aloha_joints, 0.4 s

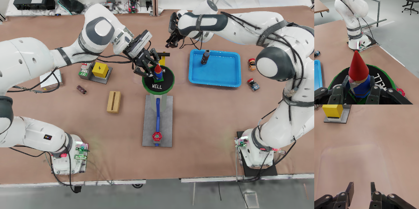R joints 28 26 7 -105 42 148 -78, 568 -61 178, 8 53 -84, 99 -16 0, 30. L joints -18 -10 -27 -125 -65 112 108, 236 9 391, -45 -68 -58, -83 56 0, 34. Camera -194 11 1120, 37 1 -93, -3 -100 -2
[-0.318, -0.179, -0.474, -2.180, -1.133, 1.947, 1.892, 0.41, 0.493, 0.448, 0.122, -1.836, 0.730, 2.588, -1.370, 0.36]

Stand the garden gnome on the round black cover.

[-0.339, -0.167, -0.462, -2.171, -1.130, 1.955, 1.886, 0.00, 0.493, 0.448, 0.122, -1.836, 0.730, 2.588, -1.370, 0.36]
